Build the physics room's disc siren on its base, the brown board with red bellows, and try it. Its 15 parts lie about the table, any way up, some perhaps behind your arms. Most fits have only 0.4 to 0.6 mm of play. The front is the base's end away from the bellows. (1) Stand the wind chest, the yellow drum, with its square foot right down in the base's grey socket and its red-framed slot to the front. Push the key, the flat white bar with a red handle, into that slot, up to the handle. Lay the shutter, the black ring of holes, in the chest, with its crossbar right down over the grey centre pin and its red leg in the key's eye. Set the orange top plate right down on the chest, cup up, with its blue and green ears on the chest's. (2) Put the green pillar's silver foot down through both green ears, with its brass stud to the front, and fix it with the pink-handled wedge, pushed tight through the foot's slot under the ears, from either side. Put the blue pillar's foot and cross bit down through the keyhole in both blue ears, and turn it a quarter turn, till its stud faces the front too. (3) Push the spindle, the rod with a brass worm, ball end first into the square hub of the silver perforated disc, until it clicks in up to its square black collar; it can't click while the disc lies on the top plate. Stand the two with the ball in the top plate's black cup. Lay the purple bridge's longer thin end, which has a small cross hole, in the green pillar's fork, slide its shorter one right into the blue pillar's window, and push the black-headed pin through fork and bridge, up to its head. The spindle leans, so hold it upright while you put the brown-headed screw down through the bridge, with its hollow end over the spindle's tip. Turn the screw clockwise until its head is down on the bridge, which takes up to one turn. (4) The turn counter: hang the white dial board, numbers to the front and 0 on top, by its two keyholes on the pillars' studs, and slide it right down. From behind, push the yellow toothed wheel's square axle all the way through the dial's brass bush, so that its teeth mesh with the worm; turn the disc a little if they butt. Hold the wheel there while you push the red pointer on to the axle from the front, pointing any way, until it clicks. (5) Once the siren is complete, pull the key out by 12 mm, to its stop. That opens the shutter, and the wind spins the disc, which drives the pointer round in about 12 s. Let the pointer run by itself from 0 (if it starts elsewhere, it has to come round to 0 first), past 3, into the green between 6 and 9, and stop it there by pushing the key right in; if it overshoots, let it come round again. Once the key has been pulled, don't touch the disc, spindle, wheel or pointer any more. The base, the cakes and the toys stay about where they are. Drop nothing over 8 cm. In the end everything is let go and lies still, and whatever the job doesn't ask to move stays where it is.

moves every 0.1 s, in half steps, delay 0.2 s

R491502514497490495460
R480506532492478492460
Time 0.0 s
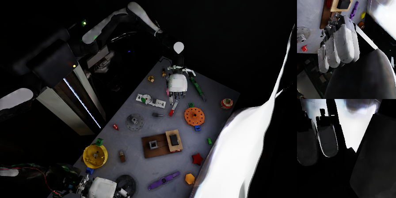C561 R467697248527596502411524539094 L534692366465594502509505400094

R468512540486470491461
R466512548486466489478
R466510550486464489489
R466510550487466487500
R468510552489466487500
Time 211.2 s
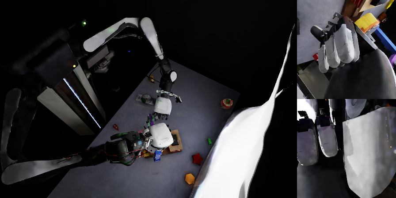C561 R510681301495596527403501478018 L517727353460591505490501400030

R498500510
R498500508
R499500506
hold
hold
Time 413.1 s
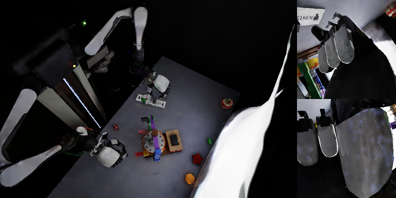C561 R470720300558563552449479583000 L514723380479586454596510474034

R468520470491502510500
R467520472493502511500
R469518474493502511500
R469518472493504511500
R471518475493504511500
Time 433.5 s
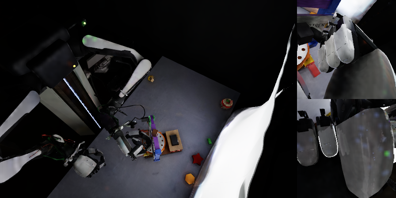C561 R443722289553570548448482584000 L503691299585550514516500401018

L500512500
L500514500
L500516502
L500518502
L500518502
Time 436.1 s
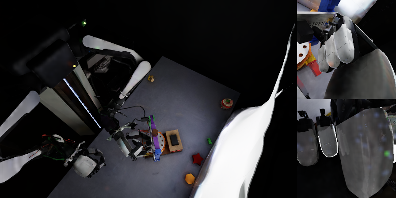C561 R443722289553570548448482584000 L503695299585550515516501401033

L502498500500500500505
R502500509508512508537 L482488496
R503502515517524516537 L464478494
R506498526521528517532 L464460496503504486500
R509496531523526516519 L464450494506510473500
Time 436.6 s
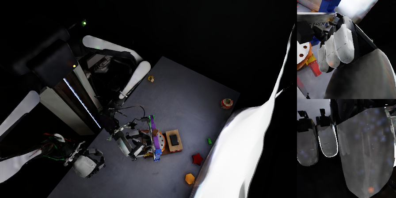C561 R442723289553571546458476587016 L502693300585549517519501402034

R509496531523528516512 L480452499508512467500
R508496527521528515508 L491458504510510465500
R509494525521528515506 L498462508512508464500
R509496525523528516506 L500460510510508463500
R509496523523528516505 L497458512509506461500
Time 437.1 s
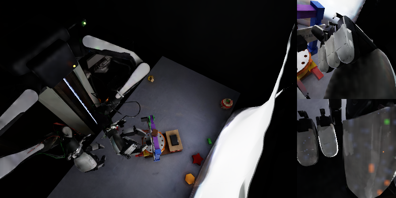C561 R442724293553572544487456589030 L498681300597521513512505401034

R510496521521528515505 L497458514509506461500
R509496514519528515505 L493460515511506461500
R508496512519530515505 L489460514511504461500
R507498506519530515505 L486460515509504463500
R505498505519528515505 L484460517509504463500
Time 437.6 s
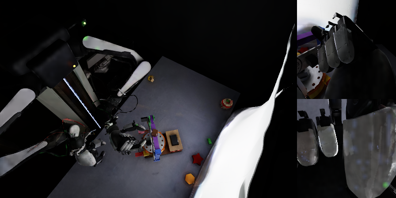C561 R442723298553572544518439578030 L496669302599485508510510401034

R506498501519530515505 L479460518507504461500
R504498501521530517505 L479462518507502461500
R502500498519530517505 L475464519507502461500
R503500497519530515505 L473464518507500461500
R501502496519530517505 L470466522507500461500
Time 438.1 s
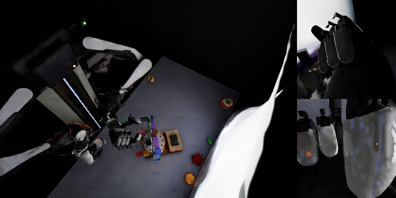C561 R441723301553572544545431557030 L490659306588452505512513402034

R500502498519530517500 L470466522507500461500
R501502496519530517500 L468470523505500460500
R498502500521530517500 L467470525505500460500
R500504500521530517500 L463474526505500460500
R502504500521530517500 L463474526505498460500
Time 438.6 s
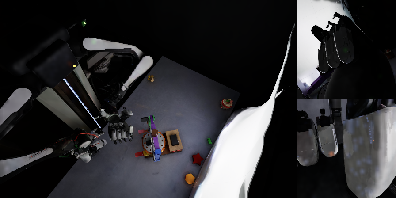C561 R439724303553572545570433526031 L481649312562422502518512402034

R503506503521530517500 L463478528503498460500
R503506507521530517500 L462480530503498460500
R504508511521528517500 L460484530504498458500
R503508513520528519500 L460486532504498458500
R507508516520528519500 L460488532501498459500
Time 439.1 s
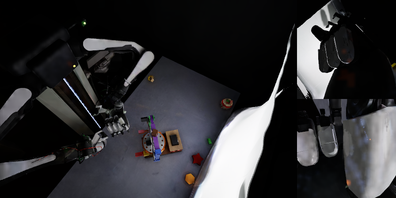C561 R439724306553572545582443494031 L470644318531405501524507403034

R508508520520528519500 L459492534501500459500
R511510523522528519500 L457496533501500459500
R514510528522528519500 L457498533502498457500
R518510531520526519500 L459502534502498457500
R517510535522526519500 L459504536502500457500
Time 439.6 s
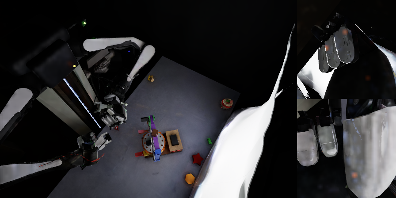C561 R440725312552571547585460466031 L460642325499400501526499403034

R520510537522526519500 L459510536502500457500
R522510538522526519500 L461512536502500457500
R522510538520524519500 L466516533503502462500
R519510533517520516500 L471516528503502468500
R515508526513516513500 L476516523504500472500
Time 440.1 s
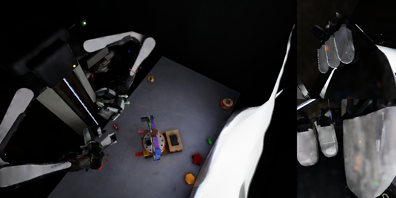C561 R445726321551571549579483441031 L450644334465406502524489403034

R509506514506508508500 L487510513504500484500
R506506510505506505500 L490508510503502486500
R506504512505506505500 L488510509501502486500
R506504512505506505500 L487512511501502486500
R506504510505506503500 L490510510503500488500
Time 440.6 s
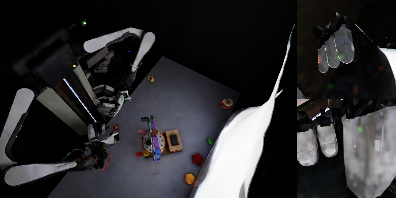C561 R447726325551571550574494433031 L446647337450413502521486403034

R506504508503506503500 L492510508503500488500
R505504507503506505500 L492508508502502490500
R504502509503504505500 L492508508502502490500
R503502507503504503500 L492508506502500492500
R501502504 L495506503
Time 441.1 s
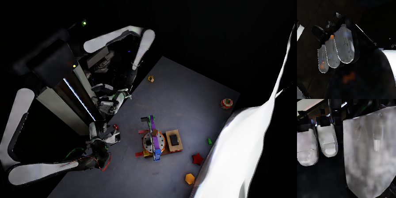C561 R449727328551570550571498430031 L444648340443418502519484403034

L498504502
L498502500
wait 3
L485516513504502482500
L473530529504504466500
L471540536506504458500
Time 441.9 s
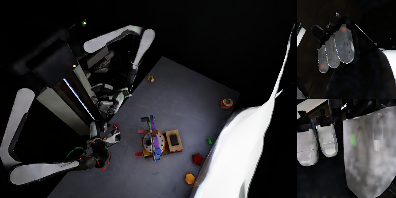C561 R449727328551570550570499429031 L442651341436423501518484403034

L477542536504504458500
L481546537506504458500
L484548535506504456500
L490552537508506457500
L491552537507506459500
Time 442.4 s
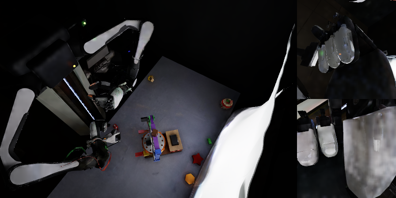C561 R449727328551570550570499429031 L435662350413451503507482402034

L497558538508504457500
L500558537508506457500
L506558538507506459500
L509560539507506459500
L513562540507506459500
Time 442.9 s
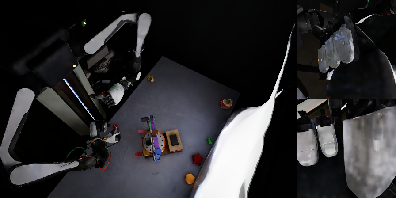C561 R449727328551570550570499429031 L434675359402484506496485401034

L518562539508506457500
L524560540508508457500
L527560541507508459500
L533558543507508459500
L535558543507510459500
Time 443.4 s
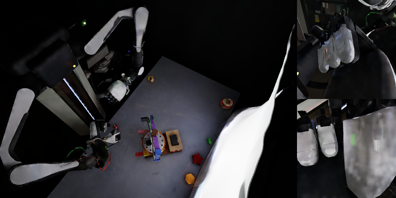C561 R449727328551570550570499429031 L437688367402515512487492401034

L524536528506506475500
L529534527504506474500
L536544533503508468500
L529534527505506477500
L532532530506508475500
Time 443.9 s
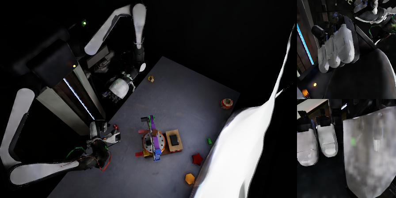C561 R449727328551570550570499429031 L444700376411542520478500403034

L539540534503510468500
L533532528504508474500
L536530531506508475500
L543534535503512468500
L534526528503508476500
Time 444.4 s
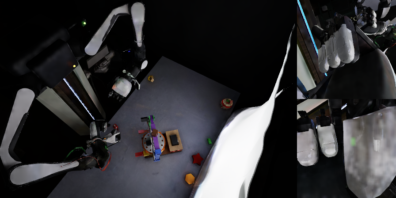C561 R449727328551570550570499429031 L451708382425560527471507405034

L538524529505510477500
L548530534503514470500
L541524528503510476500
L542522530505510477500
L552526534503516470500
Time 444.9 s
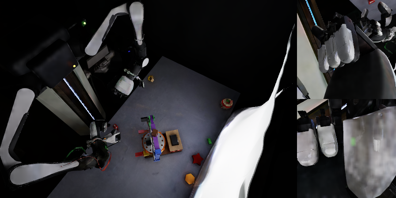C561 R449727328551570550570499429031 L460714389441573535464515408034

L541518528505512479500
L542516530507512479500
L554520533503518470500
L541514526503512478500
L543512528505512479500
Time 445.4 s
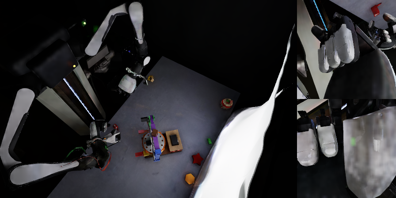C561 R449727328551570550570499429031 L470719395464583542456524414034

L554514531504520472500
L567514540507524469500
L569510540507524469500
L567506538507526469500
L567504538507526469500
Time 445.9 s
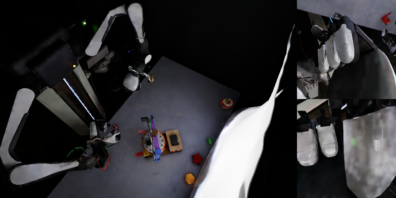C561 R449727328551570550570499429031 L482722402491587548449537423034

L562502533507526471500
L552500531507522477500
L542498522506518483500
L535496518506514485500
L529496515505512487500
